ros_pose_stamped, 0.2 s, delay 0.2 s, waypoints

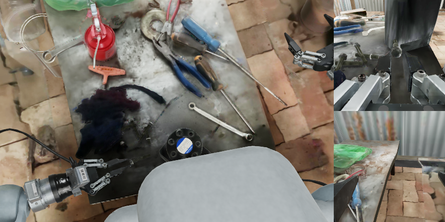R 421 -325 230, 93 27 -25, 27 -96 0, 101. L 212 120 49, 18 -98 -12, -98 -18 -1, 14. Camera 60 51 1072, 25 -5 -97, -18 -98 0
right_pose: {position: {x: 0.4207, y: -0.3255, z: 0.2296}, orientation: {x: -0.784, y: -0.110, z: -0.605, w: 0.085}}
right_gripper: {position: 0.1014}
left_pose: {position: {x: 0.2118, y: 0.1202, z: 0.0487}, orientation: {x: 0.572, y: -0.481, z: 0.513, w: 0.423}}
left_gripper: {position: 0.0136}

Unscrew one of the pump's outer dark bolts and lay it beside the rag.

left_pose: {position: {x: 0.2127, y: 0.1216, z: 0.0222}, orientation: {x: 0.571, y: -0.479, z: 0.510, w: 0.429}}
left_gripper: {position: 0.0000}
